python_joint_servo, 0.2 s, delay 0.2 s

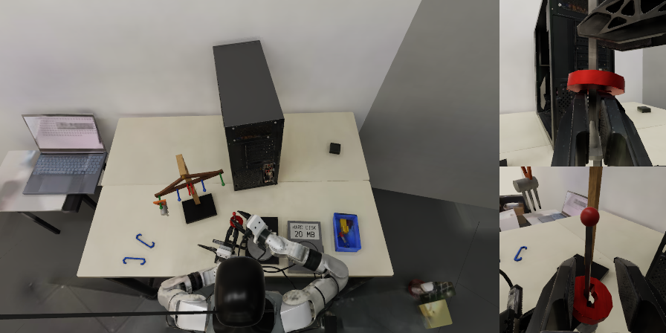R joints -49 -56 42 -36 68 17 -17, 298 28 213, 62 78 -8, 78 -62 5, 31. L joints -32 38 -70 -2 -10 -39 61, 292 37 162, 85 -27 45, -29 -96 -2, 7. Camera -83 -37 1147, 53 2 -85, -1 -100 -3
right.servo_j([-0.852, -0.972, 0.737, -0.624, 1.194, 0.303, -0.297])
right.gripper.move(0.031)
left.servo_j([-0.565, 0.666, -1.220, -0.037, -0.169, -0.680, 1.063])
left.gripper.move(0.007)

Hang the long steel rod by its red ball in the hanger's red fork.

right.servo_j([-0.841, -0.967, 0.743, -0.631, 1.174, 0.281, -0.296])
right.gripper.move(0.000)
left.servo_j([-0.565, 0.666, -1.220, -0.037, -0.169, -0.678, 1.061])
left.gripper.move(0.000)
